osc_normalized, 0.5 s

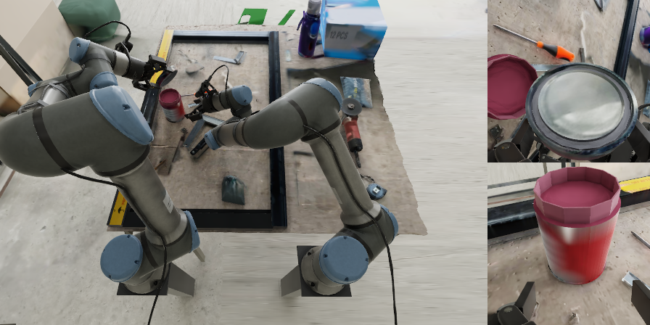R 660 213 72, 26 79 -56, 95 -33 -2, 87. L 661 281 244, 40 -60 -70, 23 -67 70, 85. Camera -129 -24 961, 50 0 -86, 1 -100 1

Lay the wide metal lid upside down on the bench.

[0.096, -0.084, 0.546, 0.298, 0.150, -0.137, -0.03, -0.021, -0.088, 0.094, -0.555, 0.569, 0.264, -0.60]
